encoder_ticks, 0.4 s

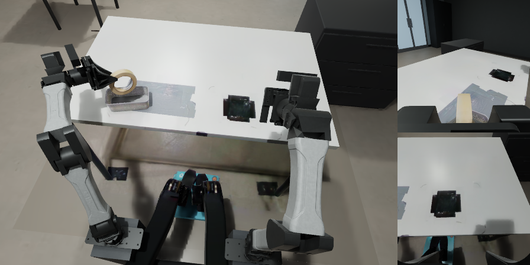R joints -1 84 110 -66 1 0, 345 -258 239, 77 -2 -64, -2 -100 1, 74. L joints 27 125 122 -33 79 33, 520 335 166, 58 -81 -10, -81 -59 4, 21. Camera -113 -44 820, 54 3 -84, 10 -99 3
2040,3006,3304,1295,2057,2046,74,2358,3466,3439,1674,2952,2418,21

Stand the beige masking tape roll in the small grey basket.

2040,3006,3304,1295,2057,2046,74,2367,3468,3457,1660,2967,2434,0
